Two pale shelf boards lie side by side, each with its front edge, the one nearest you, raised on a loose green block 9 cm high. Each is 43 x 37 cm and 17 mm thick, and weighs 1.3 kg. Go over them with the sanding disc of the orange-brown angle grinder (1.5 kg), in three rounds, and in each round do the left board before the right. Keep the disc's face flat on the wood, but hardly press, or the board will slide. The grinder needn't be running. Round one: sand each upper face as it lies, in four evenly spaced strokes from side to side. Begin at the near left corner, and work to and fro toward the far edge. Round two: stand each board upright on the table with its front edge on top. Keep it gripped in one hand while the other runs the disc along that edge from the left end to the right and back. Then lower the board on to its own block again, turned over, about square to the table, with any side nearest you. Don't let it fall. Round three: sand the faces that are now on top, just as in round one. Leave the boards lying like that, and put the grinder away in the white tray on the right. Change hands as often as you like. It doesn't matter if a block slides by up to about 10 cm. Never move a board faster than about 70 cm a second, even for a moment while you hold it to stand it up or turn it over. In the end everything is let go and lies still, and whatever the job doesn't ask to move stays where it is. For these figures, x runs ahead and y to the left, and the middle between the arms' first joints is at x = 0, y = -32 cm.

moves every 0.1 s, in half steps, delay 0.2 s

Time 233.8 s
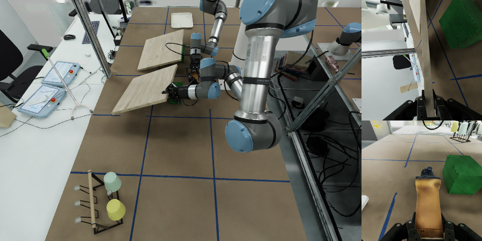C555 R524744511496570429400497504055 L473698435415541534533591474018

L508544477511500503490
L507536481509500503490
L507536483511498503490
L507538483511498503490
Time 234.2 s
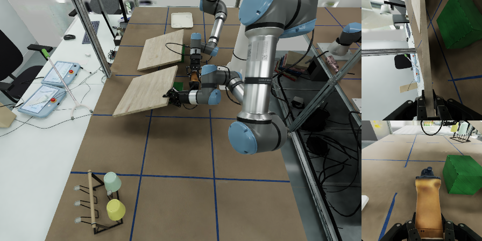C555 R524744511496570429400497504055 L474703432415538536532592478018

L507540483511498503490
L507542483513498502490
L508542485513498502490
L508542485511498503490
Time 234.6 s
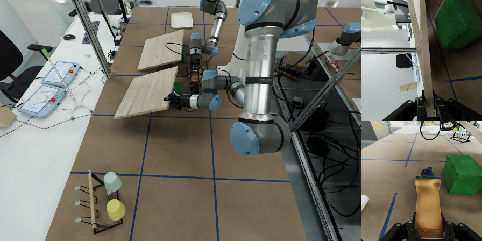C555 R524744511496570429400497504055 L475708431414536537531593483018

L508540485511498503490
L507530488509498502490
L507528488509500502490
L505526490507500502490
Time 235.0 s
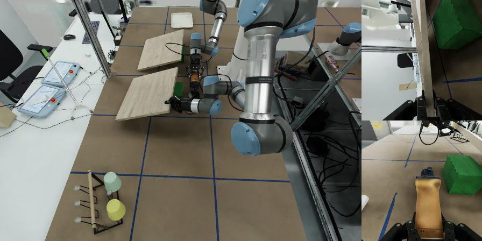C555 R524744511496570429400497504055 L476713429414533538531594487019

L505524490507500502490
L503524491506500500490
L503522491506498500490
L503522491506498500490
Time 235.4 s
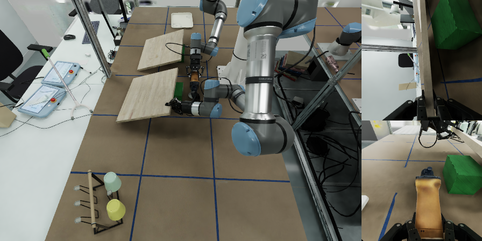C555 R524744511496570429400497504055 L476716429413531539530595490019

L503520491
L504518493504500501490
L502516493
L502514493504500501490
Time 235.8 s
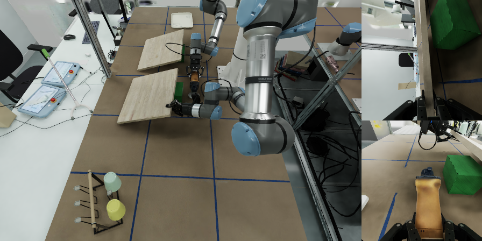C555 R524744511496570429400497504055 L477719428413530539530595493018

L502512493
L502512493
L502510493
L502508493504500501490
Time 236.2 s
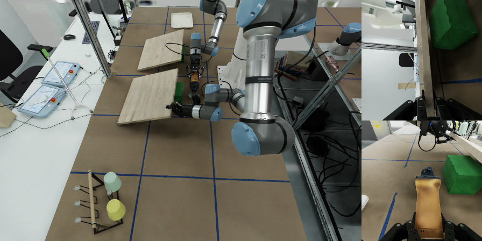C555 R524744511496570429400497504055 L477720428413530539530595494018

L502508493
L502508493
L500508494
L500508494
